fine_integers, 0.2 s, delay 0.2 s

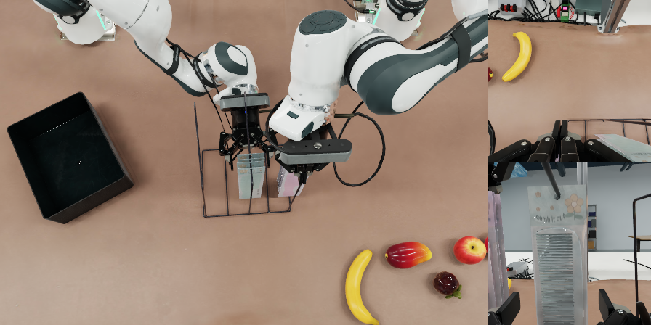R 564 36 169, 100 9 0, 9 -100 0, 90. L 624 148 285, 43 1 -90, 5 -100 1, 5. Camera 864 28 1052, -34 -1 -94, 0 100 -1
56431,3643,16886,-21819,-977,-21742,8960,62416,14836,28522,-30636,-820,-6881,524

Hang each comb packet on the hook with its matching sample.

50935,3100,16800,-21844,-994,-21748,8942,62140,14978,28196,-30662,-810,-6725,5782
